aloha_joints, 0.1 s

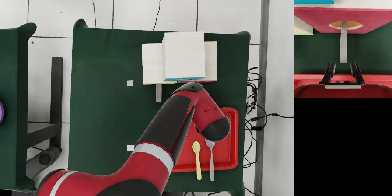R joints 3 -5 -29 65 -114 -31 224, 636 -175 63, 27 0 -96, 2 -100 0, 32. Camera 666 35 1050, -2 -1 -100, -1 -100 1
[0.048, -0.082, -0.503, 1.133, -1.983, -0.541, 3.915, 0.71]

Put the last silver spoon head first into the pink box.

[0.005, -0.152, -0.478, 1.260, -1.914, -0.517, 3.765, 0.73]
